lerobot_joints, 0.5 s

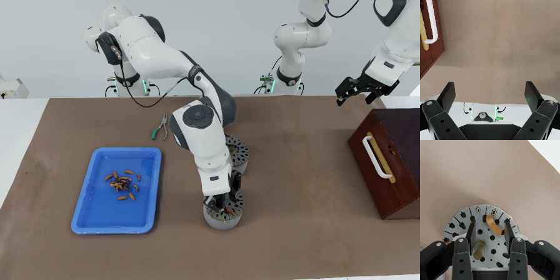R joints 24 50 7 -55 3 123 -18, 741 15 134, 21 26 -94, 70 -71 -3, 41. L joints -2 -1 -3 -94 -1 86 -4, 518 393 330, -14 0 -99, 4 -100 0, 88. Camera 1037 -77 865, -59 5 -80, 5 100 3
{"right_j1.pos": 23.6, "right_j2.pos": 49.7, "right_j3.pos": 6.7, "right_j4.pos": -54.9, "right_j5.pos": 2.5, "right_j6.pos": 123.4, "right_j7.pos": -17.7, "right_grip.pos": 47, "left_j1.pos": -2.5, "left_j2.pos": -1.0, "left_j3.pos": -3.3, "left_j4.pos": -94.0, "left_j5.pos": -0.8, "left_j6.pos": 85.7, "left_j7.pos": -4.3, "left_grip.pos": 100}

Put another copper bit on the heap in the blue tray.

{"right_j1.pos": 24.8, "right_j2.pos": 52.5, "right_j3.pos": 5.2, "right_j4.pos": -53.1, "right_j5.pos": 1.0, "right_j6.pos": 125.6, "right_j7.pos": -16.0, "right_grip.pos": 47, "left_j1.pos": -2.5, "left_j2.pos": -1.0, "left_j3.pos": -3.3, "left_j4.pos": -94.0, "left_j5.pos": -0.8, "left_j6.pos": 85.7, "left_j7.pos": -4.3, "left_grip.pos": 100}
